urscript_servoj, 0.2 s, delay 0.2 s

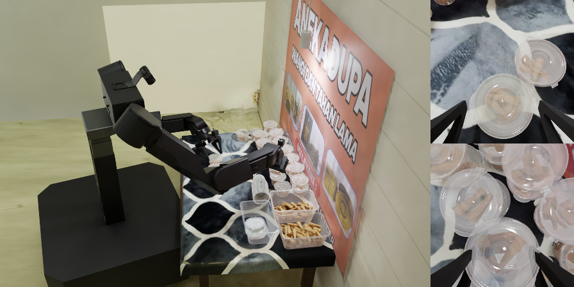R joints -47 15 34 -49 -33 26 60, 613 -134 88, 35 32 -88, 65 -76 -1, 63. L joints 14 -19 -14 82 28 -55 -52, 410 110 52, 27 -65 -71, -90 -43 4, 87. Camera -199 -1445 1264, 30 77 -56, 93 -37 0
servoj([-0.8225, 0.2594, 0.5952, -0.8637, -0.5805, 0.4574, 1.0415]) # right
rq_move(95) # right
servoj([0.2493, -0.3250, -0.2390, 1.4288, 0.4867, -0.9526, -0.9036]) # left
rq_move(33) # left

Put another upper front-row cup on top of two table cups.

servoj([-0.6483, 0.3264, 0.5260, -1.3845, -0.6395, 0.2615, 1.3092]) # right
rq_move(101) # right
servoj([0.3836, -0.3299, -0.2137, 1.4953, 0.6588, -0.8189, -1.1174]) # left
rq_move(32) # left
